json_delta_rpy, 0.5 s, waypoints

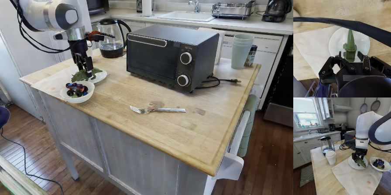R 532 123 39, 0 0 -100, -23 -97 0, 70. Camera 19 -552 412, 70 46 -55, 52 -85 -4

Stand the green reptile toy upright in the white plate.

{"arm": {"position": {"x": -0.6, "y": -0.8, "z": 79.1}, "rotation": {"roll": -0.1, "pitch": 0.1, "yaw": 0.0}, "grip": 1.00}}
